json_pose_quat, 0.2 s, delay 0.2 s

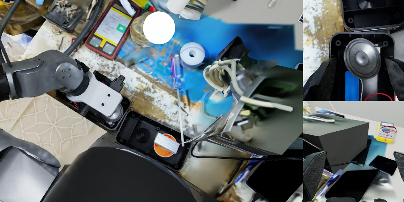R 170 -281 200, 90 35 -26, 37 -93 3, 82. L 147 137 37, -3 -50 -86, -100 5 1, 59. Camera 102 9 734, 15 8 -99, 48 -88 0
{"right": {"position": [0.170, -0.281, 0.200], "rotation": [0.101, -0.777, -0.158, -0.600], "gripper": 0.082}, "left": {"position": [0.147, 0.137, 0.037], "rotation": [0.192, 0.667, -0.698, 0.176], "gripper": 0.059}}

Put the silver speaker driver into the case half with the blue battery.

{"left": {"position": [0.147, 0.135, 0.046], "rotation": [0.194, 0.666, -0.699, 0.176], "gripper": 0.056}}
